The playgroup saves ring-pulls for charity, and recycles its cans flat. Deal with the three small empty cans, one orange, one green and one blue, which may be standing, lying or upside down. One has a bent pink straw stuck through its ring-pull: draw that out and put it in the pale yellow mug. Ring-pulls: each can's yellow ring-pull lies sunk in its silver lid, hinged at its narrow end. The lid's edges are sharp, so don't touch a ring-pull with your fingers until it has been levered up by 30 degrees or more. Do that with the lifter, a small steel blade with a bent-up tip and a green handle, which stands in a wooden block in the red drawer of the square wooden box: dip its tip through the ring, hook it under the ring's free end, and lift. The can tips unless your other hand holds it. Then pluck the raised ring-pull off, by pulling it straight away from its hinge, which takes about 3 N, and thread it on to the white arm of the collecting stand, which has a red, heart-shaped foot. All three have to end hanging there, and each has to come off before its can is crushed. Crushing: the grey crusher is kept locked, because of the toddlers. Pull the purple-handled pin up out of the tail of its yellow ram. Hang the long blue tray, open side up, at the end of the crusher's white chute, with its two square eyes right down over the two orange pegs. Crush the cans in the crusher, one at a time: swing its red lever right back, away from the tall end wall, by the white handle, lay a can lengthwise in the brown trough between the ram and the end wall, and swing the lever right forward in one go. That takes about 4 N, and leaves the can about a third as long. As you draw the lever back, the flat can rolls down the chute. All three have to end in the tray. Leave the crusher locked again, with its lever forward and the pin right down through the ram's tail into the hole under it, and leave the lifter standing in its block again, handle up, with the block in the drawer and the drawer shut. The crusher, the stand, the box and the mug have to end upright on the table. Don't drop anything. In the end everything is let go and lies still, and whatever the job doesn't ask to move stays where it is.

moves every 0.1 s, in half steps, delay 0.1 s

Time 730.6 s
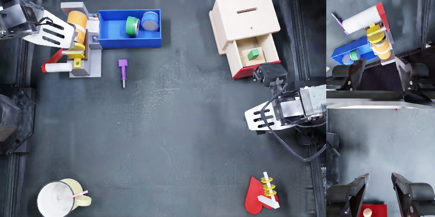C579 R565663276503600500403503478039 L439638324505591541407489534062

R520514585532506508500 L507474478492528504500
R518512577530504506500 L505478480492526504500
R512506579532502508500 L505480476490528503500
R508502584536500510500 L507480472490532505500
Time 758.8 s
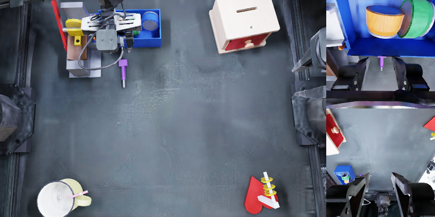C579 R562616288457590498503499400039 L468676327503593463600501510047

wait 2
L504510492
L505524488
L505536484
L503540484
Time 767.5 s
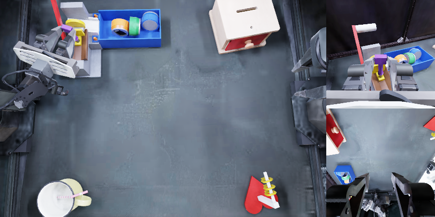C579 R562616288457590498503499400039 L440650333531534589595497468025

L502514500
L502514500498498500490
L502514500
L502508500
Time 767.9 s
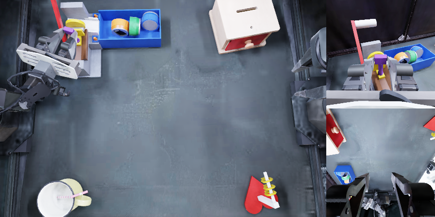C579 R562616288457590498503499400039 L440653333529534589595498470025

hold
hold
hold
L502502500498500498520
L502502500498500498520
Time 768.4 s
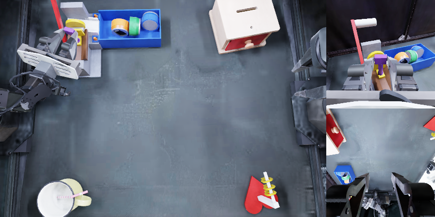C579 R562616288457590498503499400039 L440653333529534589595498470027

L502500500498500500516
hold
L500494500
L500496502
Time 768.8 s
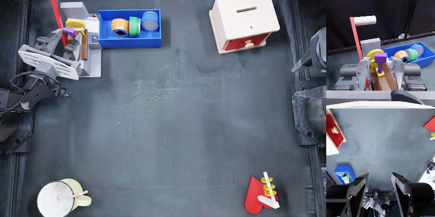C579 R562616288457590498503499400039 L440654333529536589595497470043

L500494500
L497490488
L493486476
L490482459
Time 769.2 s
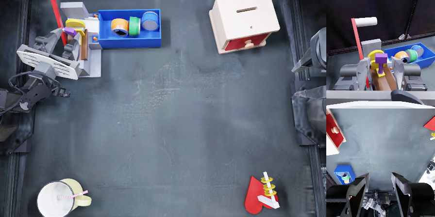C579 R562616288457590498503499400039 L440652331529535589595497470043

L483478449
L482462451
L482448459502498500500
L484430469
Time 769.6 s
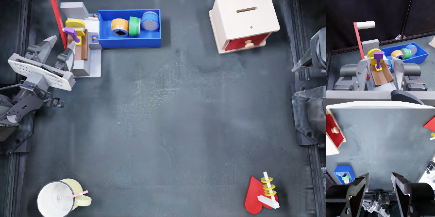C579 R562616288457590498503499400039 L438647324530534589595497469043

L489414473
L493414476
L495418478
L499450486
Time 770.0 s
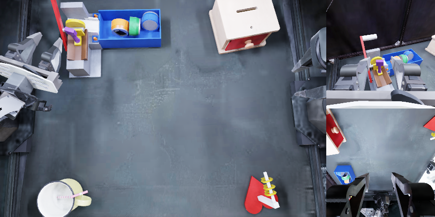C579 R562616288457590498503499400039 L436631319529534589595497470043

L500478494
L504496498
L504498498
L504500498
